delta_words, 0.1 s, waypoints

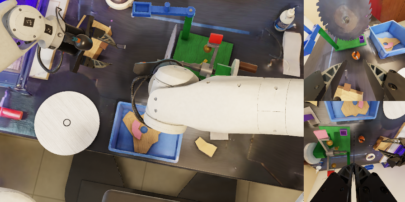R 36 831 282, 2 85 52, -97 -12 23, 2. L -105 938 354, 75 66 -5, -29 26 -92, 49. Camera 1068, 0 97 23, 100 0 0

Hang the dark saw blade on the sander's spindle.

R right 1 down 7 away 4 tipleft 1 close 2 L right 0 tipaway 0 open 2
